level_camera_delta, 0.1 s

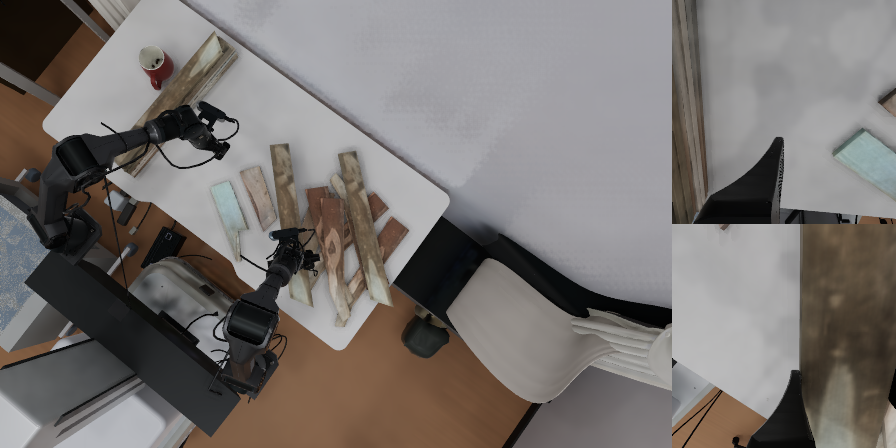R -119 1348 0, -1 100 -4, 99 2 14, 62. L -371 1310 335, -2 100 -2, 88 1 -48, 89. Camera 1443, 0 100 8, 100 0 0

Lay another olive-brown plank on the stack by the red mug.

R430494530503521499459 L530498456500492500501
